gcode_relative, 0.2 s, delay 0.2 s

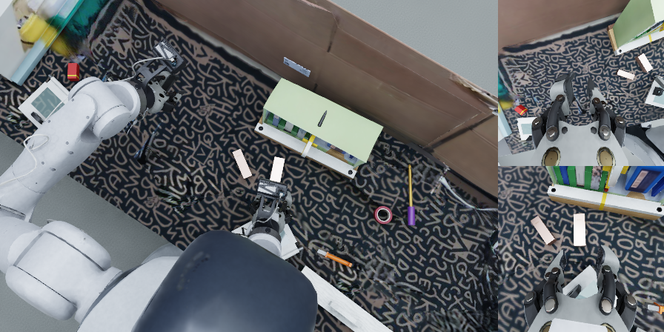R 330 29 63, 72 25 -65, 32 -95 -1, 55. L 398 346 218, 60 -16 -79, -26 -97 0, 21. Camera 185 14 1272, 14 9 -99, 53 -85 0

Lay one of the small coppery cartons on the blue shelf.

T1 G91 G1 X-3.8 Y0.2 Z-3.4 A-0.1 B0.0 C0.2 S56.2
T2 G91 G1 X0.0 Y0.0 Z0.0 A0.0 B0.0 C0.0 S21.8
